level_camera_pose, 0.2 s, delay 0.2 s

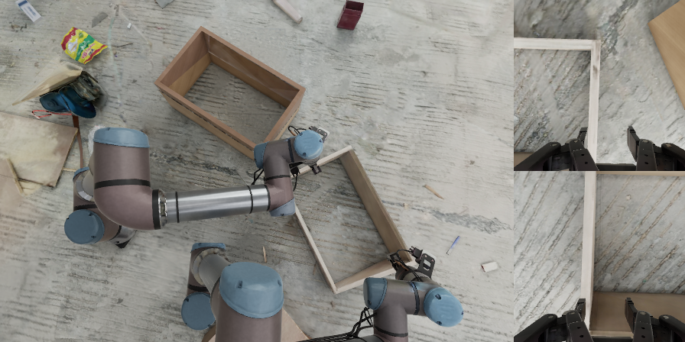R 494 877 -172, 23 97 11, -43 0 90, 53. L 208 894 225, 23 97 11, -43 0 90, 54. Camera 1038, 0 98 19, 100 0 0
R623719207523597511457500590053 L552724306523597511457500590054

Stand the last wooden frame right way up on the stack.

R628723201522597510459500591054 L557730303523597510459500591054
